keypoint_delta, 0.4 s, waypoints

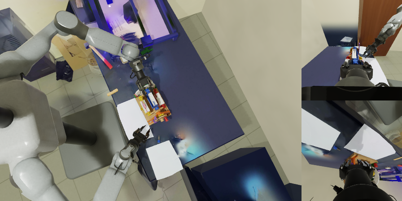R -19 1274 149, 42 67 62, -85 4 53, 34. L -2 1170 330, 40 48 -78, -88 -1 -47, 40. Camera 1344, 0 97 25, 100 0 0

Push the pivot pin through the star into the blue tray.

R602507413429530523405525480 L500500500536500519465499481
